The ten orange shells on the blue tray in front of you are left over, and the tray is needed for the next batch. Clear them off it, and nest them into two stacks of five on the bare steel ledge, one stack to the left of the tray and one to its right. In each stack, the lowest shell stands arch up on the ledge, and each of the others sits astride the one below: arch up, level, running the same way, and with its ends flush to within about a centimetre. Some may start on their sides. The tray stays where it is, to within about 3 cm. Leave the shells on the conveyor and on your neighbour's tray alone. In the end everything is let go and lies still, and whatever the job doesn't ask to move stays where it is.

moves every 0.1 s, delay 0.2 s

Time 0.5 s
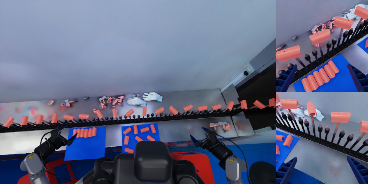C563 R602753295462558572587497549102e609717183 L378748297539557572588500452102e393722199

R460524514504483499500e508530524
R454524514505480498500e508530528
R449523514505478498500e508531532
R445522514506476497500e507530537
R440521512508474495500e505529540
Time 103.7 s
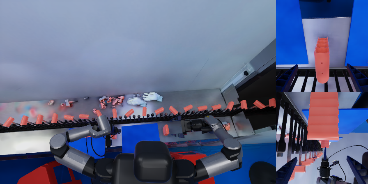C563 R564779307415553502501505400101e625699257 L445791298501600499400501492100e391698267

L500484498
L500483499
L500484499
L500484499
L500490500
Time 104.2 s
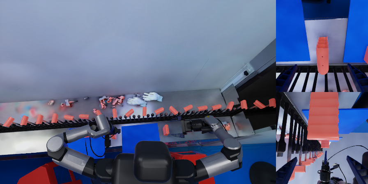C563 R564779307415553502501505400101e625699257 L445784297501600499400501493101e390695265

L500496501
hold
hold
hold
hold
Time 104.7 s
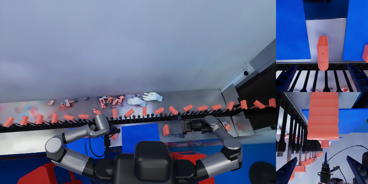C563 R564779307415553502501505400101e625699257 L445781297501600500400501493101e390693264

hold
hold
hold
hold
hold
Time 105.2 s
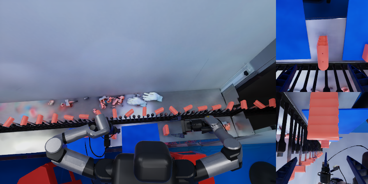C563 R564779307415553502501505400101e625699257 L445781297501600500400501493101e390693264

hold
hold
hold
hold
hold
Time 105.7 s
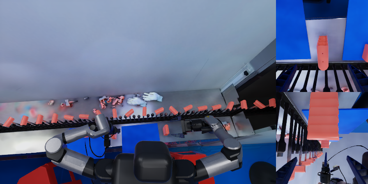C563 R564779307415553502501505400101e625699257 L445781297501600500400501493101e390693264

done
